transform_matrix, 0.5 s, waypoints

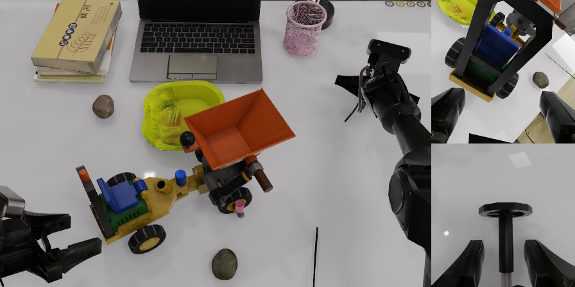R 626 -382 16, 66 -26 -70, -37 -93 -1, 39. L 261 165 117, 47 -74 -49, -60 -67 43, 75. Camera 6 -37 726, 56 -1 -83, -1 -100 0
right matrix: 0.650 -0.370 0.663 0.626 -0.268 -0.929 -0.255 -0.382 0.711 -0.011 -0.703 0.016; gripper: 0.039
left matrix: 0.643 -0.603 0.472 0.261 -0.090 -0.672 -0.735 0.165 0.760 0.430 -0.486 0.117; gripper: 0.075

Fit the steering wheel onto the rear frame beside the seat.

right matrix: 0.661 -0.367 0.655 0.626 -0.265 -0.930 -0.254 -0.383 0.702 -0.005 -0.712 0.008; gripper: 0.000
left matrix: 0.643 -0.602 0.473 0.261 -0.089 -0.672 -0.735 0.165 0.761 0.431 -0.486 0.117
